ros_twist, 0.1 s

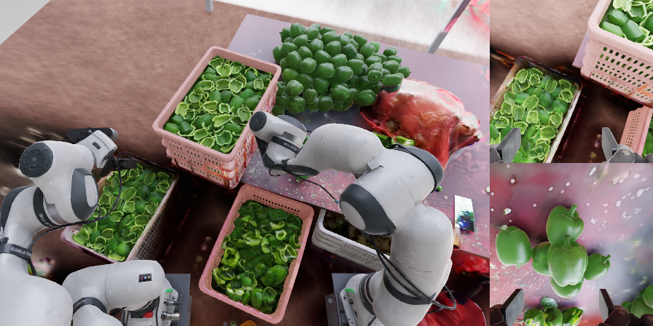R 562 -159 155, 26 -46 -85, 95 27 14, 83. L 346 441 390, 45 -2 -89, 2 -100 3, 89. Camera -82 37 1186, 48 1 -88, 0 -100 -1

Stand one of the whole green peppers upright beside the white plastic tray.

right_twist: {linear: {x: 0.000, y: 0.000, z: 0.000}, angular: {x: 0.01, y: 0.02, z: -0.01}}
right_gripper: {position: 0.083}
left_twist: {linear: {x: 0.000, y: 0.000, z: 0.000}, angular: {x: 0.00, y: 0.00, z: 0.00}}
left_gripper: {position: 0.089}
